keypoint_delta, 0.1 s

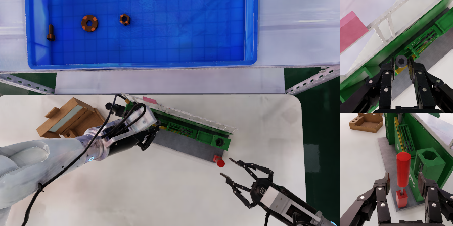R 95 717 -90, -77 40 49, 54 0 84, 42. L -119 700 44, 42 87 27, 54 0 -84, 19. Camera 870, -11 99 11, 99 11 0

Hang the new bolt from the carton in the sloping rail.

R507494497502501503497500495 L500500500490500516510500484
